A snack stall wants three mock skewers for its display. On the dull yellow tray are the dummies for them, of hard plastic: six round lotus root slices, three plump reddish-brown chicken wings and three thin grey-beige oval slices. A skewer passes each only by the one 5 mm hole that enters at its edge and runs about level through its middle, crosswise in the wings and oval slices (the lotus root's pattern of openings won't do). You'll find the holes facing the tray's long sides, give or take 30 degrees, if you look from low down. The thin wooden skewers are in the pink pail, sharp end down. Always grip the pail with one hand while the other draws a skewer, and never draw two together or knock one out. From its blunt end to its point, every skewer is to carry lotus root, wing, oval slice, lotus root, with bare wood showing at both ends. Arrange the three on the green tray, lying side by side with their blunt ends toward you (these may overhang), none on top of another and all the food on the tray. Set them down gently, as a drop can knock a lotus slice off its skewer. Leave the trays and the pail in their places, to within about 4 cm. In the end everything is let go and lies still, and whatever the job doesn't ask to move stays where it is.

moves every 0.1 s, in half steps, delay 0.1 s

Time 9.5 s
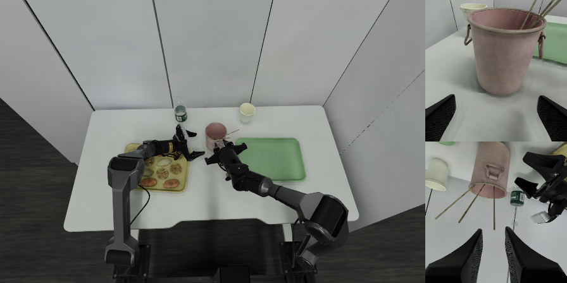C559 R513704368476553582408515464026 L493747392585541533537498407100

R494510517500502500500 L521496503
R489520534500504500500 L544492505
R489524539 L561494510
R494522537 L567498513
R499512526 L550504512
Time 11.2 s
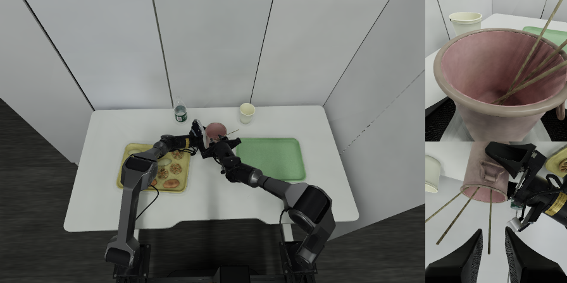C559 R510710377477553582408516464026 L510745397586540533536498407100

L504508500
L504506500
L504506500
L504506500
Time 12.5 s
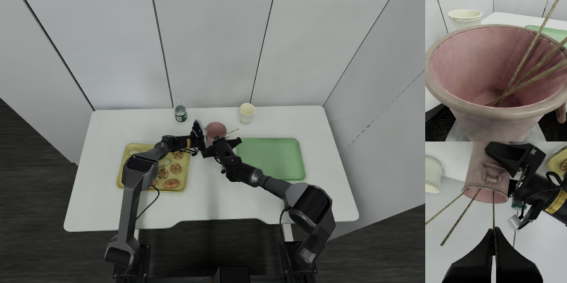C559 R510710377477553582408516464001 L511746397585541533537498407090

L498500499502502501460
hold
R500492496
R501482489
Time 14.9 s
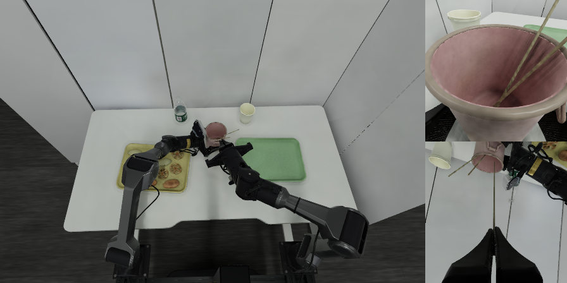C559 R514681356474548584408515463001 L511747397585541533536499407090

R504492495
R504492495
R503492497
R503492497
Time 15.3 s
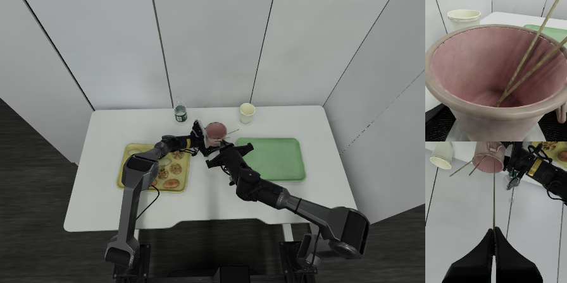C559 R514681355474548584408515463001 L511747397585541533536499407090

R503492497
R502494496
R501496498
hold
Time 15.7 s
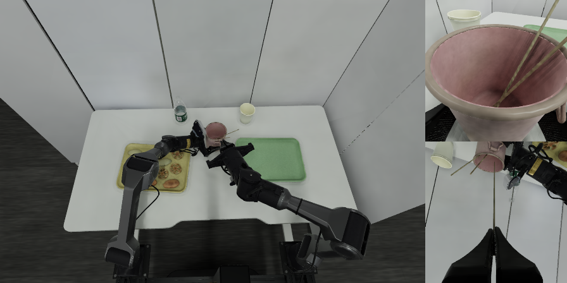C559 R515681355474548584409516463001 L511747397585541533536499407090

hold
hold
R510496516501504518499 L498500499500500500514
R521492531500508533499 L495500498500500500511
R526496538497512540499 L468490488500500500509
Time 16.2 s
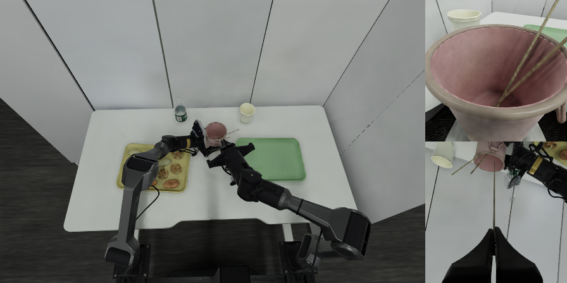C559 R516680357473546585407510465001 L511746397585541532536498407098

R525500536495510540499 L443484476
R519504526496506533499 L436480475
R519506522492506536499 L435486475500490504500
R521510521490506542499 L438494472498482510500
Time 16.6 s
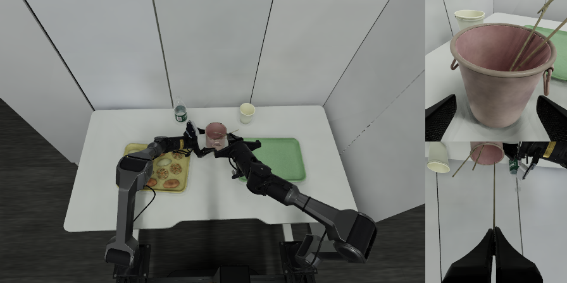C559 R521679362469542585405489471001 L501744394585541534538496408099

R524514520488506545499 L451506473495472515500
R523520517485506548499 L459514484495462520500
R521524512483506547499 L463516490495458524500
R520526509481506546499 L466514489496458527500
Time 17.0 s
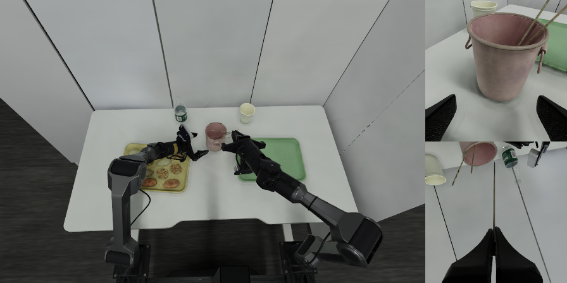C559 R525681365464540584409464478001 L494745391574549546554497416099

R518532504479506545499 L460508486496458529500
R516534503477504546499 L454504485495458531500
R513540500475504546499 L448498483493460530500
R514542498475504546499 L444494479490460531500
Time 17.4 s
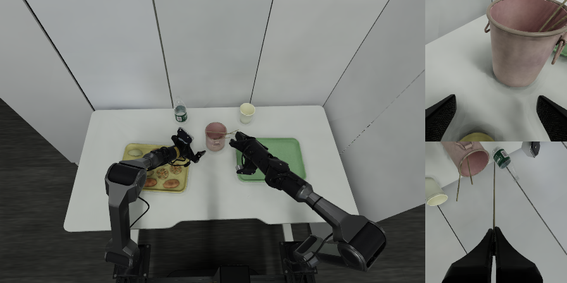C559 R529686366458540581420442486001 L487745389553560560572505431099

R513546495470504546499 L436490475487462529500
R511550494469504548499 L432488471482462529500
R510554492468504547499 L425488466479464528500
R508556493466504546499 L421490462475464526500
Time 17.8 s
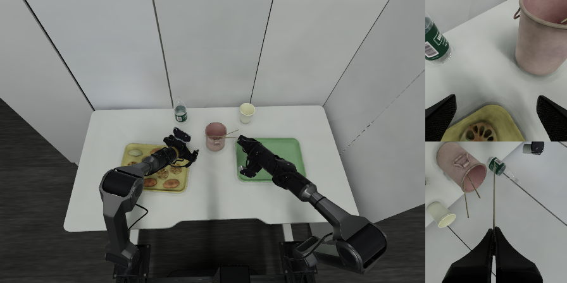C559 R532692366451540577435424499001 L477741387530570564584512447099

R506562492463504542499 L414494456469468523500
R506568492462502540499 L412498453465472519500
R504556491472500527499 L436500462472482514500
R502556490471500524499 L434500466473484510500
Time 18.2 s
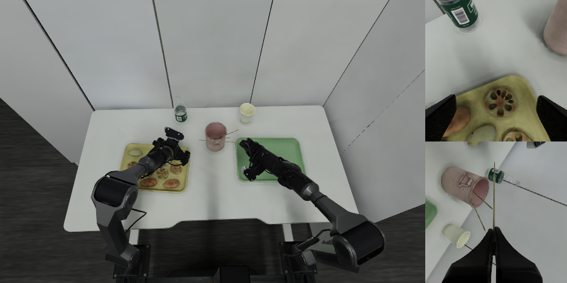C559 R534700365444542572452413514001 L464740381512582555591514460099

R503558488470500526499 L428500465472486509500
R505558489471500524499 L434500466474488508500
R504562486469498523499 L429502463471488506500
R504562486469498523499 L426504460471488506500
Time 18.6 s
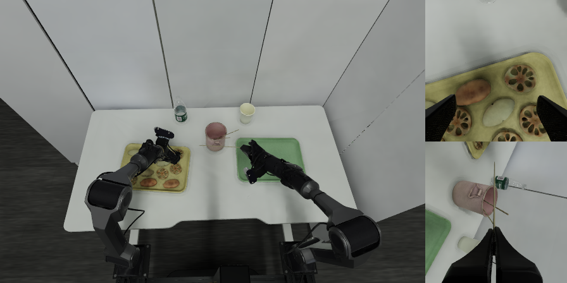C559 R535707364440544567463411525001 L453740376504589545593512466099

R503560484469498523499 L429504459471490506500
R502560481469498523499 L427506453470490504500
R503560479467498524499 L427508449471490502500
R506562478467498524499 L426510446469490501500
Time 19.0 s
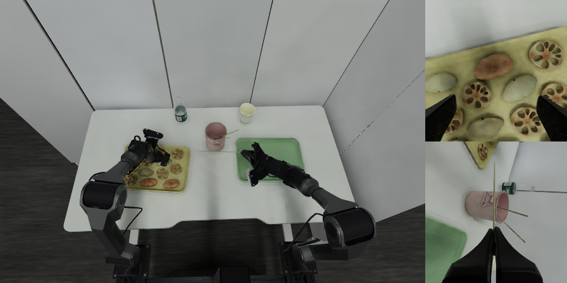C559 R536715362435546560473412538001 L441742370500595530596509472099

R502546481475498517499 L452506460478494501500
R501544478475496517499 L455506460478496499500
R502546477474496519499 L449508453477494498500
R505554474469496521499 L436510442470492497500
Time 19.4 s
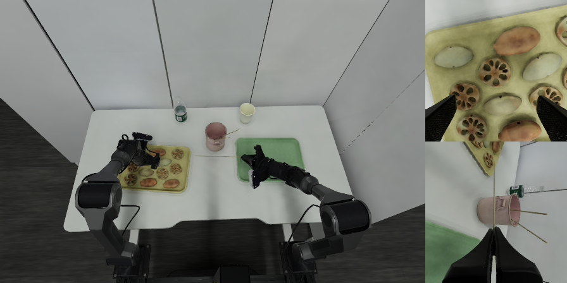C559 R537721361430547554479415548001 L431743364499598519597506477099

R502544477475498517499 L453508454477494498500
R503542475475496517499 L457508450475496497500
R502544472473496521499 L456512442474494495500
R503546469470496522499 L450514435472494494500
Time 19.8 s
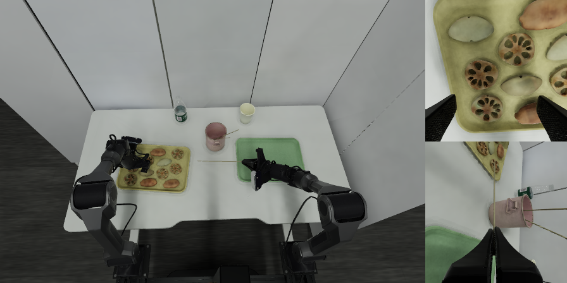C559 R538727358426548548485419557001 L422743358499600509598503482099

R500538471474496519499 L460514444476494495500
R502538468473496521499 L482512463482498496500
R502540466470496522499 L499508478488502497500
R503540464470496522499 L506506483490504498500
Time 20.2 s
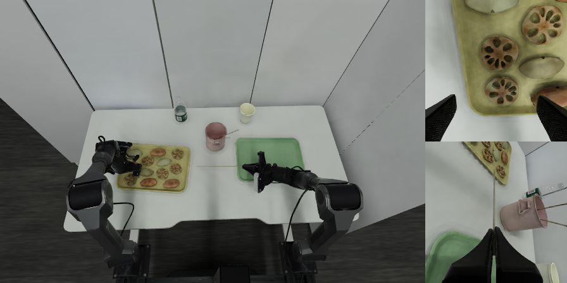C559 R539733355421546541491426566001 L416744352500600501599501486099

R502530468476496518499 L504506486493504497500
R501522470479496517499 L506504487493504497500
R500520471479496517499 L505504489495504498500
R500518471479496517499 L504504491495502498500
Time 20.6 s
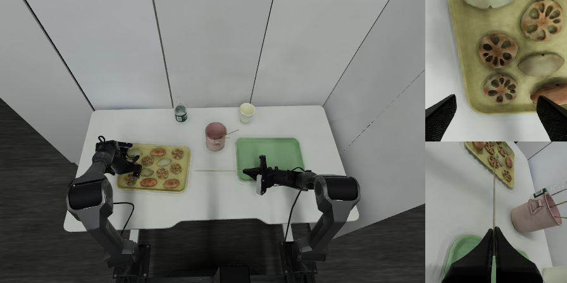C559 R539737352418544536494431573001 L416745352500600500599500485099

R499518473480498515499 L502502495
R501516474482498516499 L502502496
R501516474482498516499
R501514474483498514499
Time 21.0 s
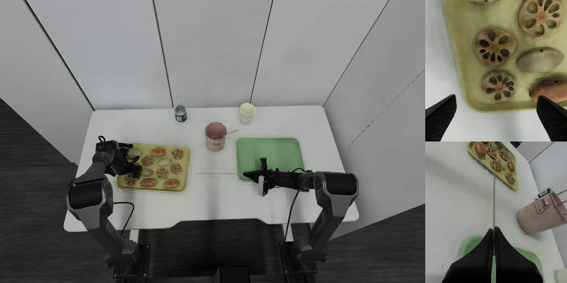C559 R540739351415542532497436577001 L417745351501600498599499485099

R497510477486498511499
R496506480490498508499
R497504483490500507499
R496504485490500507499
